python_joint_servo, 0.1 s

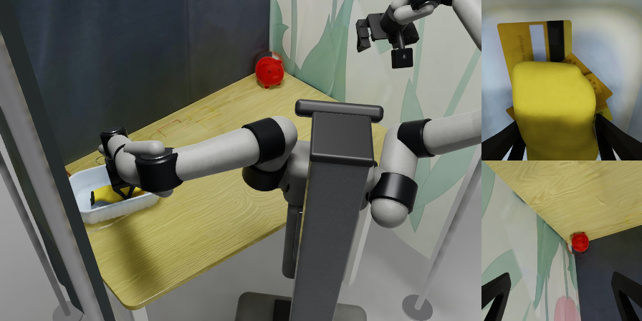R joints -24 127 58 -115 58 -73 -86, 309 -92 440, 47 17 -87, -34 94 1, 89. L joints -98 122 -107 -97 0 -4 -67, 127 553 31, 0 0 -100, -86 -51 0, 58. Torso joints 430. Base. Camera -797 80 1031, 73 11 -67, 15 -99 0
right.servo_j([-0.415, 2.215, 1.007, -2.014, 1.016, -1.277, -1.500])
right.gripper.move(0.089)
left.servo_j([-1.714, 2.125, -1.861, -1.690, 0.002, -0.064, -1.162])
left.gripper.move(0.058)
torso.move(0.430)
base.move(0.000, 0.000, 0.000)

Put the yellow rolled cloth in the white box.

left.servo_j([-1.714, 2.122, -1.854, -1.686, 0.004, -0.065, -1.174])
left.gripper.move(0.071)
